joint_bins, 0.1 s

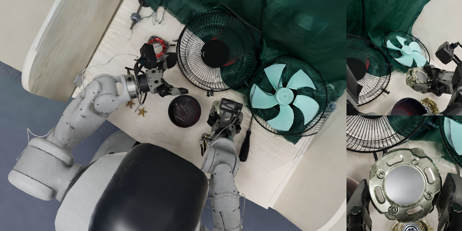R joints -96 -68 63 -128 -83 26 61, 363 -124 123, 69 15 -71, 17 -98 -5, 90. L joints 99 -74 -81 -122 41 -21 -27, 391 59 286, 67 -75 -3, -65 -59 48, 120. Camera 218 6 1387, 4 2 -100, 45 -89 0

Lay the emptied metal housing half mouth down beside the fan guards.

126 126 126 138 124 132 119 105 128 128 128 128 128 128 128 255
